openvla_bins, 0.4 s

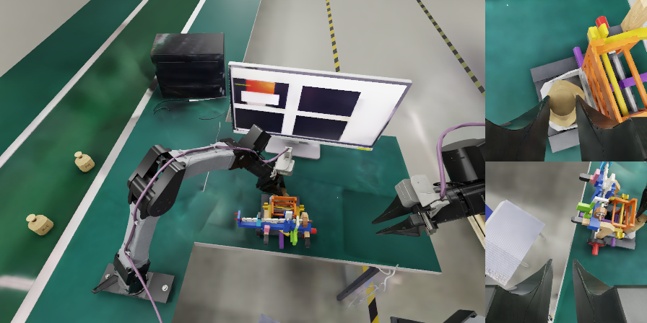R 287 136 568, -85 36 40, -11 -85 52, 20. L 128 93 880, 81 54 22, -35 75 -56, 25. Camera 869, 0 -61 -79

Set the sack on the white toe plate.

128 128 128 128 128 128 57 127 128 127 128 128 128 111
